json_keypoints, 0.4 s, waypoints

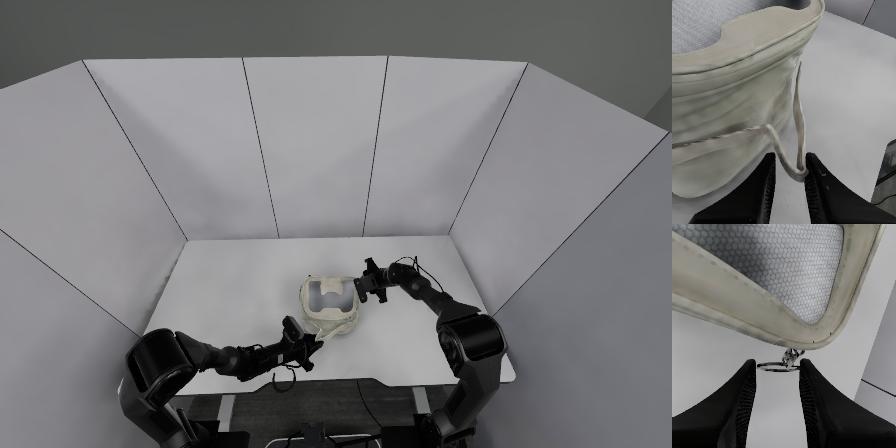R 400 -162 119, 42 32 -85, 81 29 51, 28. L 222 2 85, 41 -77 -49, -81 -55 18, 19. Camera -89 -34 904, 70 -3 -71, -3 -100 1
{"right": {"points": [348.8, -199.9, 220.4, 380.3, -168.6, 106.3, 419.0, -154.6, 131.0]}, "left": {"points": [172.0, 93.6, 144.2, 205.7, -9.4, 89.0, 237.8, 12.4, 81.9]}}

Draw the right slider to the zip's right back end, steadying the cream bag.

{"right": {"points": [353.9, -199.9, 219.8, 392.2, -168.2, 108.9, 422.2, -157.3, 128.7]}, "left": {"points": [175.8, 95.2, 144.1, 210.7, -5.7, 87.7, 232.9, 8.1, 82.9]}}
